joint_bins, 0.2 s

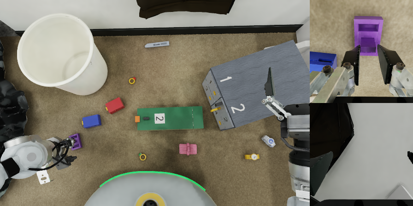R joints -90 82 38 111 -28 22 3, 464 -243 474, 98 13 18, -1 -80 61, 100. L joints 27 -30 64 -83 62 -8 30, 295 402 46, 17 5 -98, -34 94 -1, 27. Camera 306 1 860, 19 8 -98, 3 -100 -7

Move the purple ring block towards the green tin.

128 128 128 128 128 128 128 255 128 128 128 128 128 128 128 18
